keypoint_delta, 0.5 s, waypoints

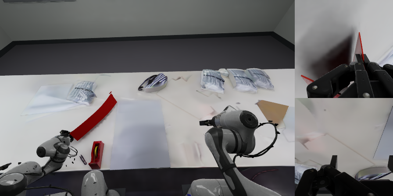R 375 741 418, -2 89 46, -100 0 -4, 89. L -689 1072 517, -2 70 71, -70 -52 49, 7. Camera 1131, -1 76 65, 100 2 0

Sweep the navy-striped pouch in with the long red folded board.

L536488562507518484503506492
